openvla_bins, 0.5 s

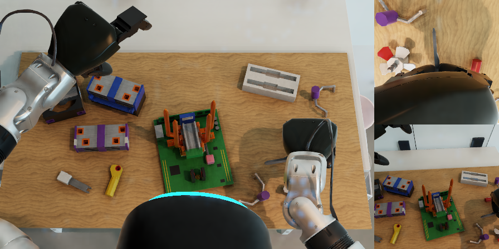R 201 60 858, 3 44 90, -10 -89 44, 3, tips -29 81 131, -26 90 124, -56 40 57. L -91 -117 736, 43 -3 90, 64 -69 -34, 79, tips 11 38 133, 9 130 136, 43 42 57. Camera 859, -1 -38 -92

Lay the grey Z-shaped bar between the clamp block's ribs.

123 128 110 74 132 82 0 128 128 128 128 128 128 128 128 128 128 128 128 128 128 128 223 128 128 128 128 128 128 128 128 128
